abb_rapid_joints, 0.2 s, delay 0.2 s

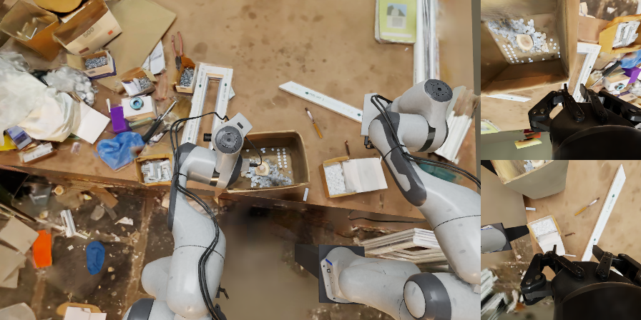R joints 9 -10 -10 -125 1 114 96, 500 -315 314, 0 5 -100, 99 -15 0, 87. L joints 14 -26 -29 -146 -3 139 -14, 462 215 288, 29 12 -95, -2 99 12, 36. Camera 174 135 1285, 20 1 -98, 4 -100 0
T_ROB_R: MoveAbsJ [9.2,-10.0,-10.4,-124.8,0.6,114.3,95.9], vmax, fine, tool0;
T_ROB_R: g_MoveTo 86.9;
T_ROB_L: MoveAbsJ [13.9,-25.8,-29.4,-146.4,-2.8,138.9,-13.9], vmax, fine, tool0;
T_ROB_L: g_MoveTo 36.3;

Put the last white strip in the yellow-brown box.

T_ROB_R: MoveAbsJ [8.2,-6.5,-11.4,-121.4,-1.6,114.1,95.0], vmax, fine, tool0;
T_ROB_R: g_MoveTo 87.5;
T_ROB_L: MoveAbsJ [11.2,-28.6,-29.4,-147.6,-6.0,136.6,-15.1], vmax, fine, tool0;
T_ROB_L: g_MoveTo 36.7;
